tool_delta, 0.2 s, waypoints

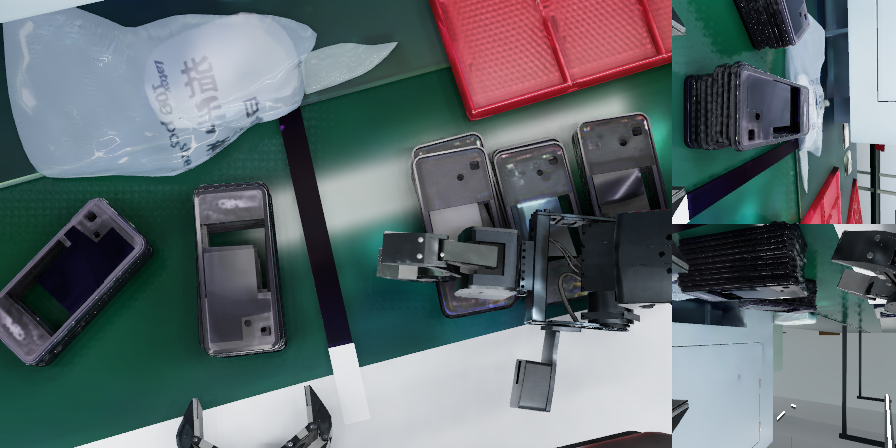R 37 914 134, -100 0 9, 0 -100 0, 89. L -80 1001 17, -11 37 92, 99 0 11, 100. Camera 1039, 0 98 17, 100 0 0

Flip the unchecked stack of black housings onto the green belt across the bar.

done
